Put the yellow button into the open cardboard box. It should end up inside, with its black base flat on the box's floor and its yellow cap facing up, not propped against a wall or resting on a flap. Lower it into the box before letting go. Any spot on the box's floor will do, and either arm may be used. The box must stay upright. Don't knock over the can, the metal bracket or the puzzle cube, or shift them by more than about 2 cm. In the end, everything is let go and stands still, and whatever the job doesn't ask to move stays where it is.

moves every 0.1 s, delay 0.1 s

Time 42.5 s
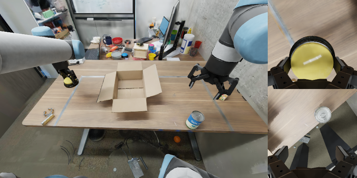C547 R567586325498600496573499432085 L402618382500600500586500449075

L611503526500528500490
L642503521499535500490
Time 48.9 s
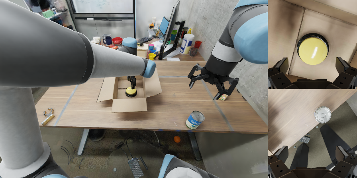C547 R567586325498600496573499432085 L493631390499600499532500405085

L498445497
L499465498
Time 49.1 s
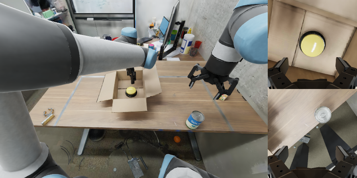C547 R567586325498600496573499432085 L493621389499600499532500405085

L499479499
L500487500
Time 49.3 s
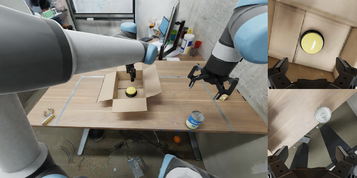C547 R567586325498600496573499432085 L492617389499600499532500405085

L500491500
L500493500
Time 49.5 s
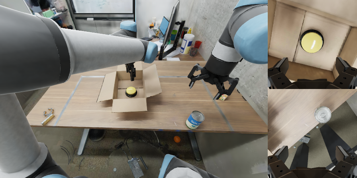C547 R567586325498600496573499432085 L492615389499600500532500405085

L500496500
L500498500
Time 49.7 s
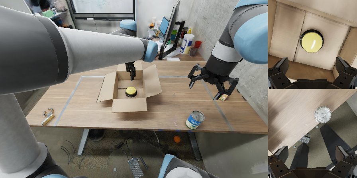C547 R567586325498600496573499432085 L492614389499600500532500405085

hold
hold
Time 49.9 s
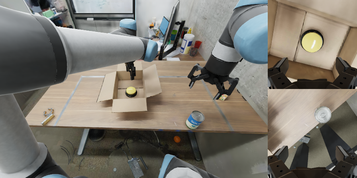C547 R567586325498600496573499432085 L492614389500600500532500405085

hold
hold
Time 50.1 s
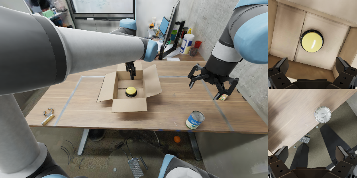C547 R567586325498600496573499432085 L492613389500600500532500405085

hold
hold
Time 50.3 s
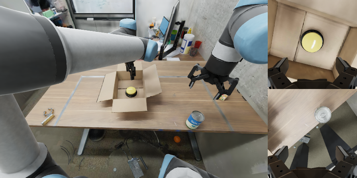C547 R567586325498600496573499432085 L492613389500600500532500405085

hold
hold
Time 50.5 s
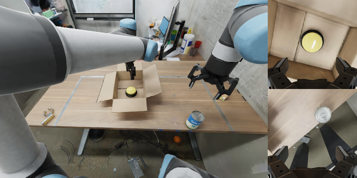C547 R567586325498600496573499432085 L492613389500600500532500405085

hold
hold
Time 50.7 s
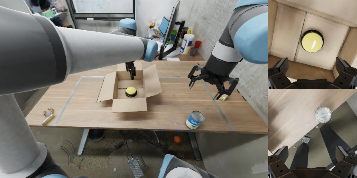C547 R567586325498600496573499432085 L492613389500600500532500405085

hold
hold
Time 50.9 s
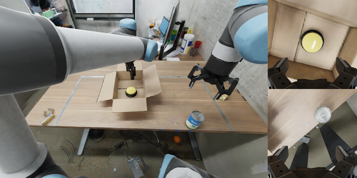C547 R567586325498600496573499432085 L492613389500600500532500405085

hold
hold
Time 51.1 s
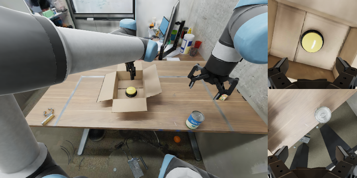C547 R567586325498600496573499432085 L492614389500600500532500405085

done
